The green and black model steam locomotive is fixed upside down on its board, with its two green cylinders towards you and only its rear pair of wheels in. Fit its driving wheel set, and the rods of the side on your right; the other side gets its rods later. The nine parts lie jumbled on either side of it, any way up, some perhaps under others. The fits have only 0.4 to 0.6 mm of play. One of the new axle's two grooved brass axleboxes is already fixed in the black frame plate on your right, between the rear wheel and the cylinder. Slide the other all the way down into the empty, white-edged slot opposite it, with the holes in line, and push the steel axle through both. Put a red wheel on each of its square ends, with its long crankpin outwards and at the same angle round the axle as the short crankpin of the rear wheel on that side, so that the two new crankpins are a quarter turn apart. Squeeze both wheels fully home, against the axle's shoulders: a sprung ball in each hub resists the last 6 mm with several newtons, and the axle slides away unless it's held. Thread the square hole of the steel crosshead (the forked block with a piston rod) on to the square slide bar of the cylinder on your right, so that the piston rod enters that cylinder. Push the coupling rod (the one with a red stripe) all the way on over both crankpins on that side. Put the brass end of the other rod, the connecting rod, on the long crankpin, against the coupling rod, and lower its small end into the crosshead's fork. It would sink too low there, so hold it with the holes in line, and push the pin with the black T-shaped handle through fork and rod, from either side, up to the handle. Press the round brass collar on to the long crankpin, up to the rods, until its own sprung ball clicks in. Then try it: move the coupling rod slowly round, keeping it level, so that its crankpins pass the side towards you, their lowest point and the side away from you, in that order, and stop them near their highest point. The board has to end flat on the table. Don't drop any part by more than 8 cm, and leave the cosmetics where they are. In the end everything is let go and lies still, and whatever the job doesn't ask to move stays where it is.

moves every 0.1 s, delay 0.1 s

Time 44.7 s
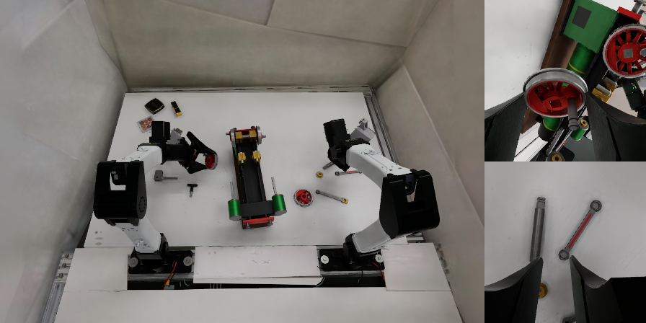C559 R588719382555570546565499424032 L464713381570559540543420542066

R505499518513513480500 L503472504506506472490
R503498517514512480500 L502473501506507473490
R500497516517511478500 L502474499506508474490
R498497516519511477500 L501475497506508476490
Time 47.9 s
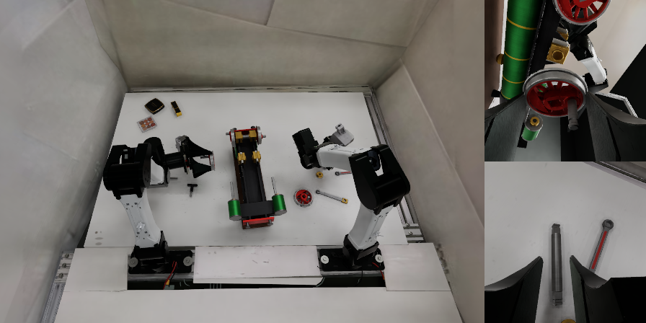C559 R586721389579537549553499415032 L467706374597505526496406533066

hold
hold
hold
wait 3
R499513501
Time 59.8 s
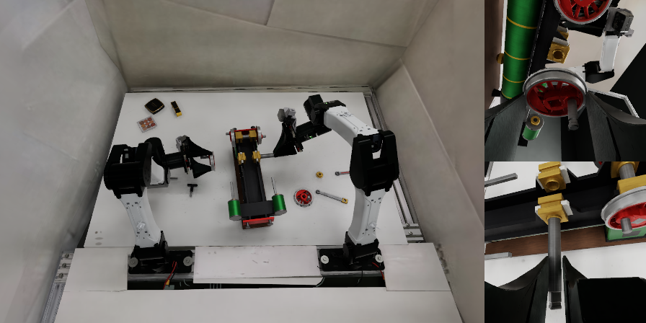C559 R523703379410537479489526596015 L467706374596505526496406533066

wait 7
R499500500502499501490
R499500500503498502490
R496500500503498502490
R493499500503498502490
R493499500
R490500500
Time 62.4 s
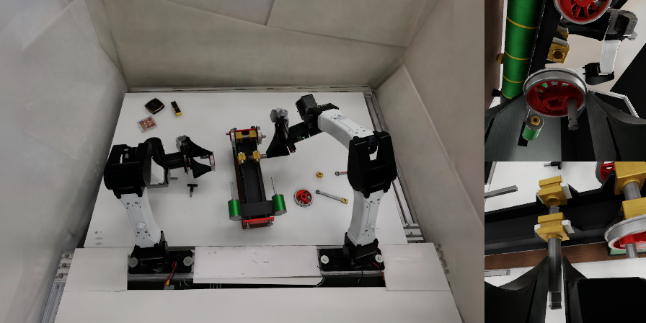C559 R516703378409536478487526596015 L467706374596505526496406533066

R490499500
R495499500
R496499500
R498499501
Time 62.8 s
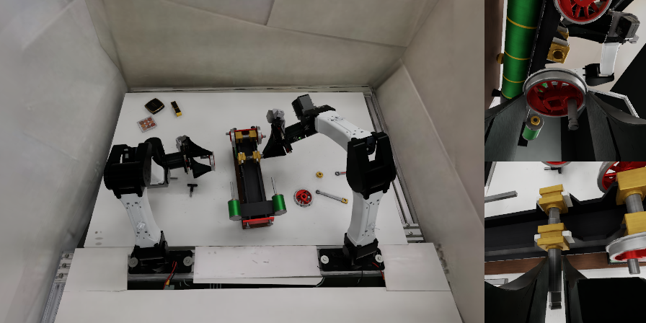C559 R513703378409536478486524596015 L467706374596505526496406533066

hold
hold
hold
hold
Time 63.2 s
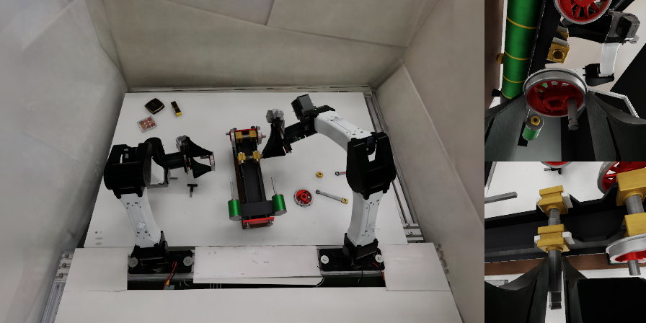C559 R513703378409536478487524596015 L467706374596505526496406533066

hold
hold
hold
hold
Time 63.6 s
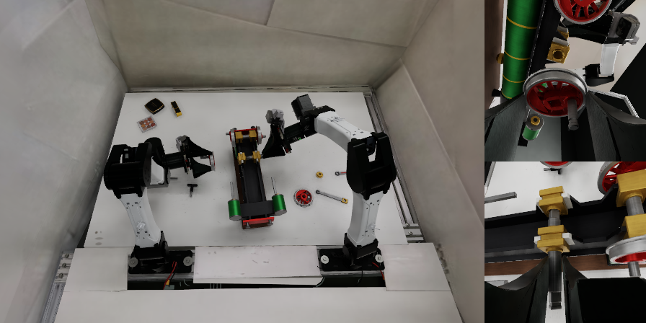C559 R513703378409536478486523596015 L467706374596505526496406533066

hold
hold
R501500501500501500518
R501500501500501500518
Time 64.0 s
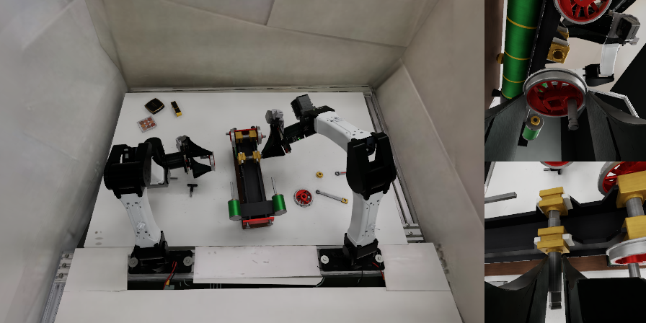C559 R513703378409536478486523596015 L467706374596505526496406533066

R511501501489502501517
R523505499476503502500
R531507498465504503500
R536511500460504505500
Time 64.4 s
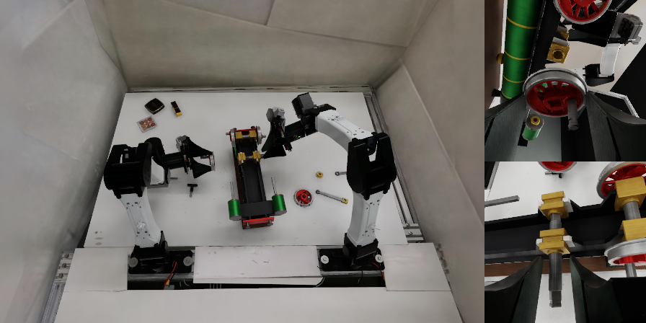C559 R515701380408532478487528595032 L467706374596505526496406533066

R528513493466503503500
R516508486474501503500
R509505485484500500500
R505501491489501501500
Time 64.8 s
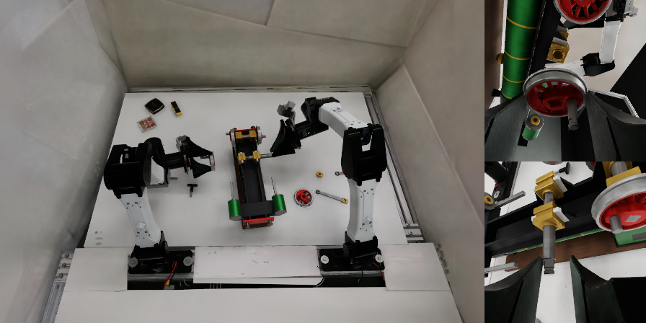C559 R521704380407525473488548587032 L467706374596505526496406533066

R504502495491501501500
R503503497492501501500
R503503497492501500500
R503504498493501500500
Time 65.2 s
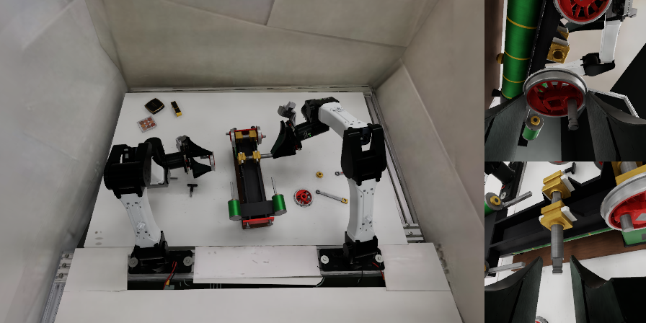C559 R521703379407524472487550586032 L467706374596505526496406533066

R503503499495501500500
R502500500
R501499501
hold
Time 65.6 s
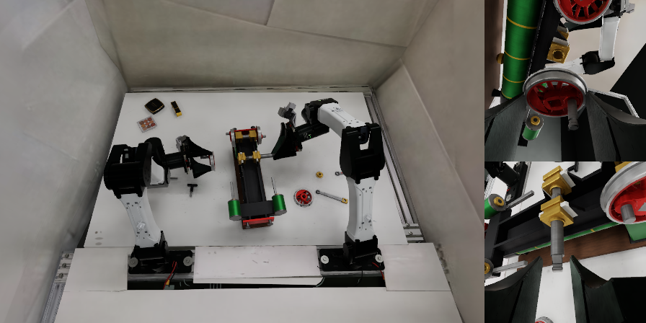C559 R522704379407522472488555583032 L467706374596505526496406533066

hold
hold
R500500500501500499468
R500500500501500499468
R500500500501500499479
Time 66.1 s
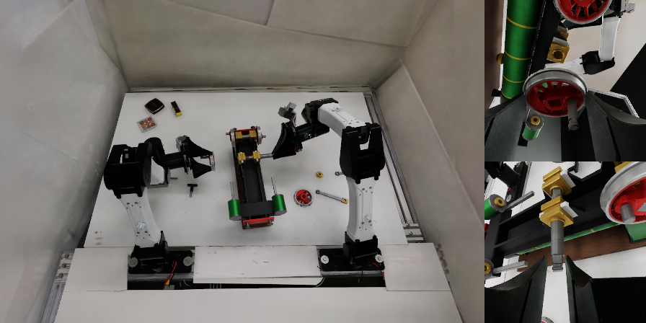C559 R522704379406522472488554583016 L467706374596505526496406533066

R500499498498500499490
R500499498499500499490
R500499498499500499490
R500499498
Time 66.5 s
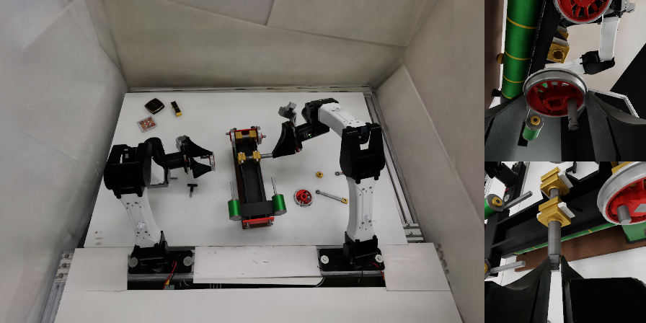C559 R522704379406522472488554584011 L467706374596505526496406533066

R500499498
R500499498
R500499498
hold
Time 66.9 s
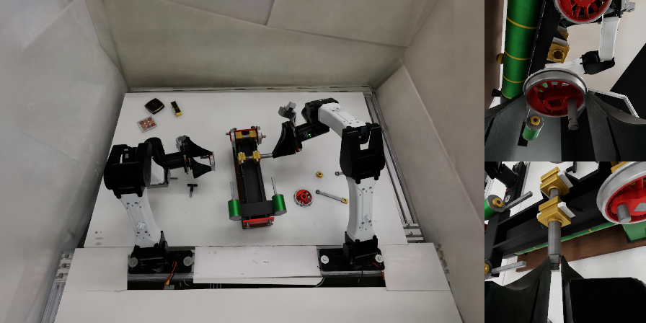C559 R522704379406522473488554583011 L467706374596505526496406533066

hold
hold
hold
hold
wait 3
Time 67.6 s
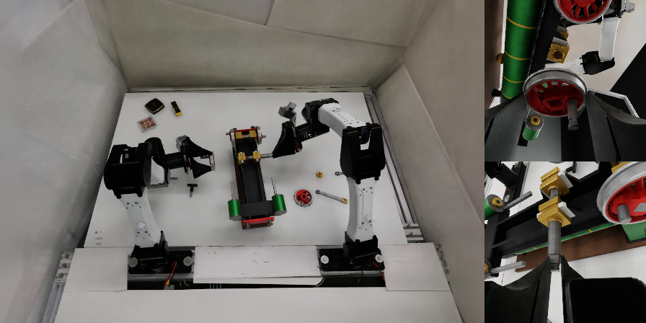C559 R522704379406522473488554584011 L467706374596505526496406533066

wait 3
R498500498
R495500498
R493500498
R491500498
R488500498498499500490
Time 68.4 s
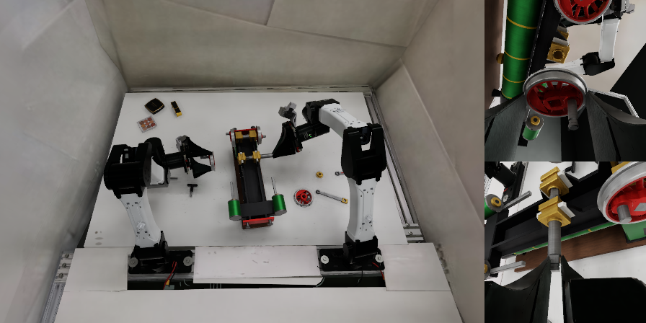C559 R522704379406523474490554584011 L467706374596505526496406533066

R487500499
R485500498
R482500498
R481500498500498502490
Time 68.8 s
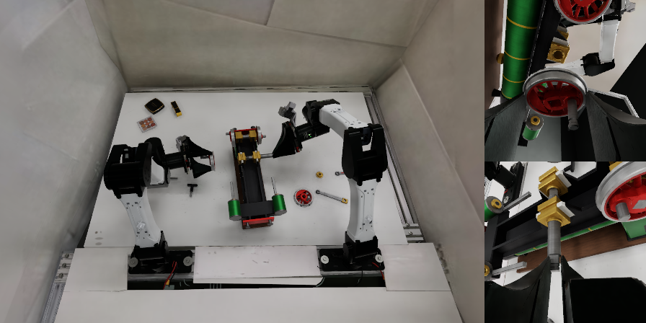C559 R522704379406524474491556583011 L467706374596505526496406533066

R500500500500500500490
hold
hold
hold
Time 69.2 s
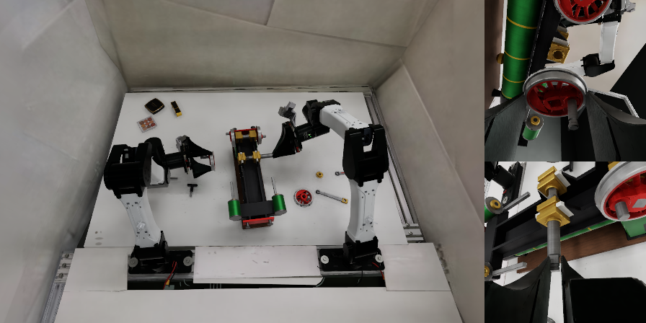C559 R522704379406524475492555583011 L467706374596505526496406533066

R496500499
R493500499
R491500499
R488500498
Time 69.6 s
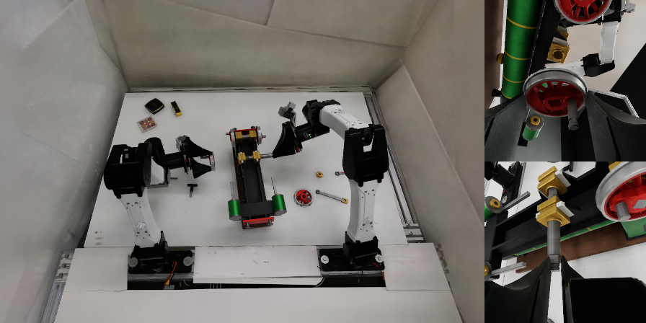C559 R522704379406524475492555583011 L467706374596505526496406533066

R485500498498499501490
R483500498
R481500498499498502490
R478500498500497503490
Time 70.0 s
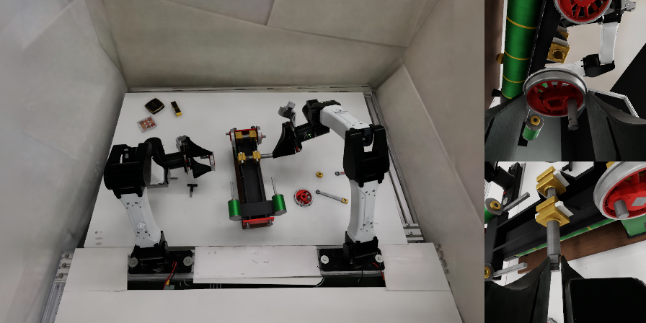C559 R522705379406525476494558581011 L467706374596505526496406533066

R500500500500500500490
R500500500
hold
hold
